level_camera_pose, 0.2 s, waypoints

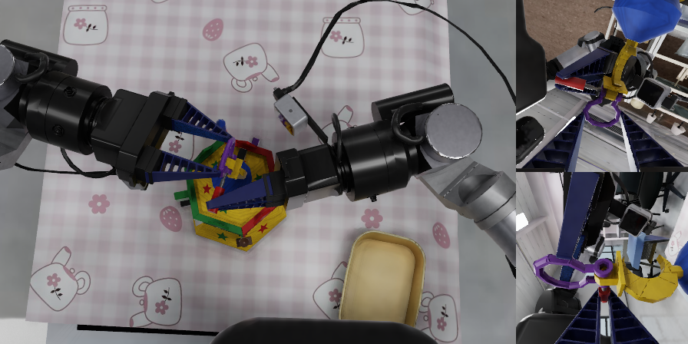R -53 701 113, -98 0 -20, 0 100 -2, 11. L -45 671 165, 95 -2 -31, 30 33 89, 47. Camera 968, 0 98 21, 100 0 0
R487675278402500480500600498011 L489668291595498469530533589047

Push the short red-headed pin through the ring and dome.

R488675281402500480500600498000 L489668291595498469530533589005
